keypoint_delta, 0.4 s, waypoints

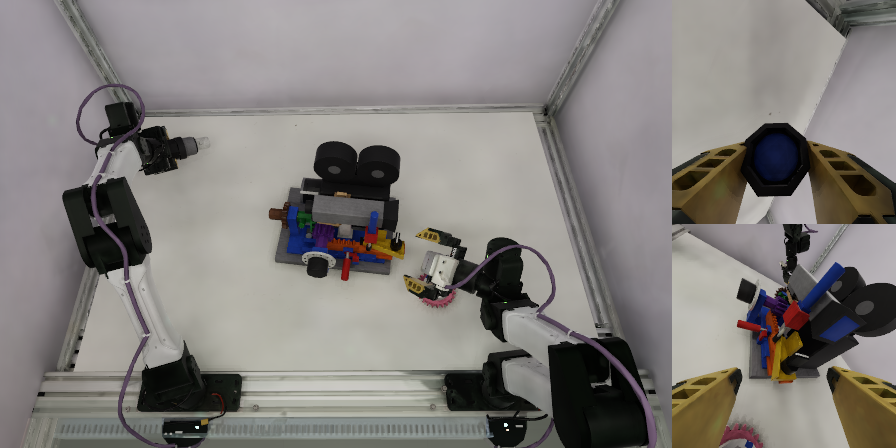R 145 847 403, -83 25 50, 31 -54 78, 82. L -432 885 717, 7 77 63, -23 -60 77, 50. Camera 966, -2 87 49, 100 2 0

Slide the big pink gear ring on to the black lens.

R499488481519538505557566531 L499499501511527466493477530
